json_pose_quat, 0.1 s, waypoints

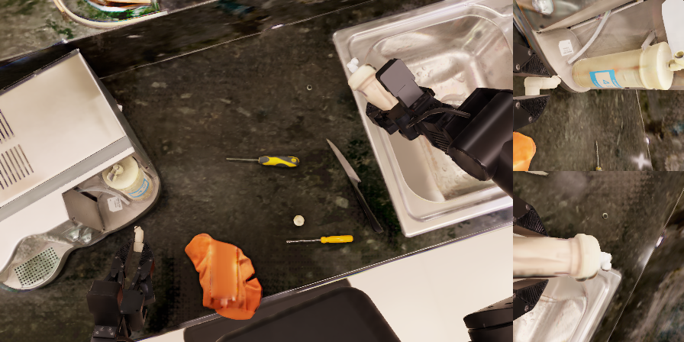R 450 -341 91, 54 5 -84, 41 -89 21, 50. L 299 207 98, 76 -29 -59, -37 -93 -1, 22. Camera 167 12 1148, 20 -6 -98, -29 -96 0
{"right": {"position": [0.450, -0.341, 0.091], "rotation": [0.044, 0.930, 0.233, 0.280], "gripper": 0.050}, "left": {"position": [0.299, 0.207, 0.098], "rotation": [0.081, 0.875, -0.168, 0.447], "gripper": 0.022}}

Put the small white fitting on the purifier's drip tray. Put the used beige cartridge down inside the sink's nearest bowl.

{"right": {"position": [0.418, -0.404, 0.088], "rotation": [0.064, 0.949, 0.146, 0.272], "gripper": 0.009}, "left": {"position": [0.286, 0.266, 0.098], "rotation": [0.050, 0.886, -0.106, 0.448], "gripper": 0.000}}
